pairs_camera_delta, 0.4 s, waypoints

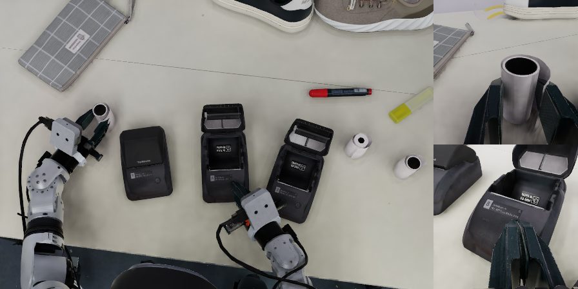R 34 79 894, -50 -69 52, 85 -49 17, 0. L -229 -58 948, 50 -77 39, 86 48 -17, 26. Camera 915, 0 -33 -95

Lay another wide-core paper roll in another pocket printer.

R: position x=+1 y=+4 z=+7 rotation rx=-2.9 ry=+0.9 rz=+0.2 | L: position x=+29 y=-20 z=-51 rotation rx=-3.8 ry=-7.2 rz=+8.2 grip=-26
